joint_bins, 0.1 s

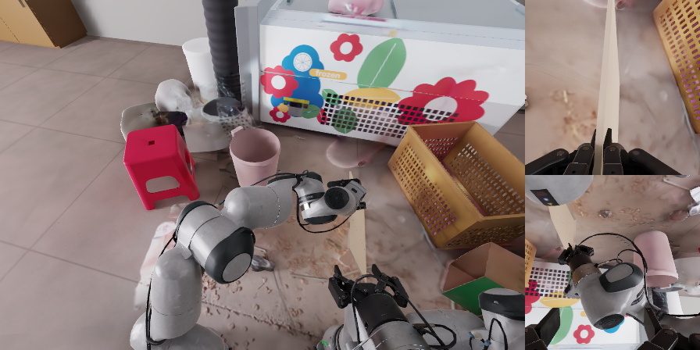R joints 94 -92 21 -156 -41 67 -105, 136 -191 539, 85 -1 -53, 0 100 -1, 89. L joints -20 27 -33 -107 44 164 -79, 471 -350 263, 39 -46 -80, -19 -89 42, 8. Camera -46 35 1117, 64 0 -77, -1 -100 0

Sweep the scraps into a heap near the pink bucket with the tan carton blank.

128 128 128 128 128 128 128 255 132 122 129 120 127 131 125 0
